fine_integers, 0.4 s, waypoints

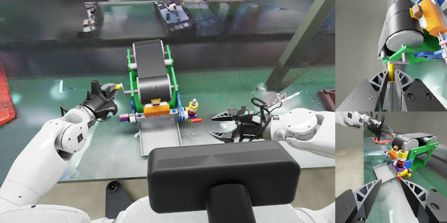R 352 -133 167, 33 81 -48, 93 -37 0, 48. L 506 207 204, 84 -43 -33, -38 -4 -92, 18. Camera 11 48 872, 50 -3 -87, -5 -100 0
35160,-13258,16664,-19091,-12861,-11280,4777,50600,20667,20365,-13514,17629,-14169,1774

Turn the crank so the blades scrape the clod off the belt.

35163,-13261,16664,-19089,-12873,-11284,4872,48237,20528,19621,-13517,17625,-14144,0
